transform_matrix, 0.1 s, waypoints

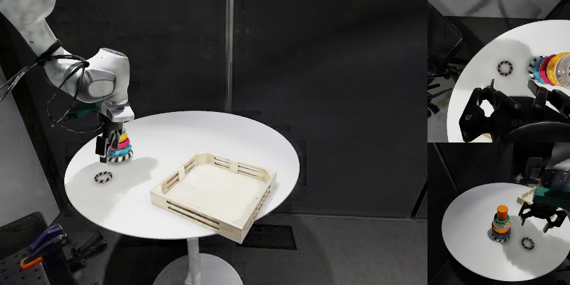R 428 285 90, -17 18 -97, 73 68 -1, 88. Camera 184 -484 528, 61 64 -48, 72 -69 -1
matrix: -0.657 0.734 -0.173 0.428 0.712 0.679 0.178 0.285 0.248 -0.006 -0.969 0.090; gripper: 0.088

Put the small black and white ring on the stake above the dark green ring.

matrix: -0.641 0.746 -0.180 0.416 0.720 0.666 0.194 0.292 0.264 -0.005 -0.964 0.080
